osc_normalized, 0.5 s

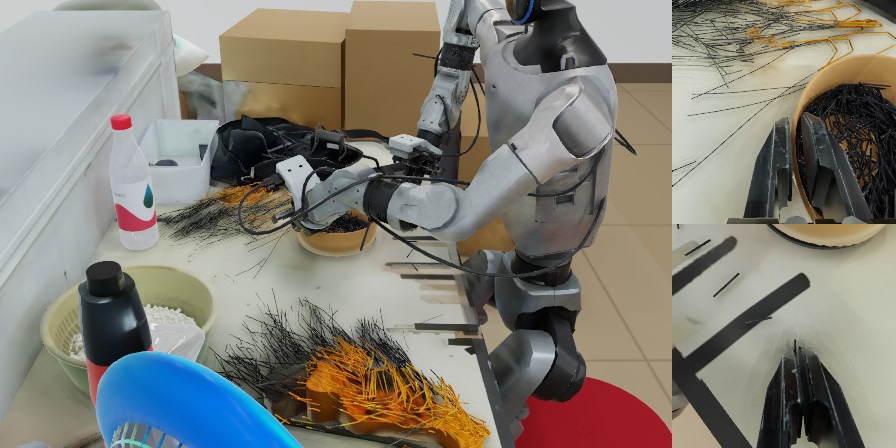R 138 -222 16, 43 42 -80, 70 -71 0, 1. L 335 -114 40, 24 -75 -62, -90 -41 15, 6. Camera 367 914 612, -8 -87 -49, -100 9 0

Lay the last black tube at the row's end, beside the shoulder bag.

[0.002, -0.006, -0.002, -0.005, 0.000, 0.005, 0.66, 0.000, 0.000, 0.000, 0.000, 0.000, 0.000, 0.90]
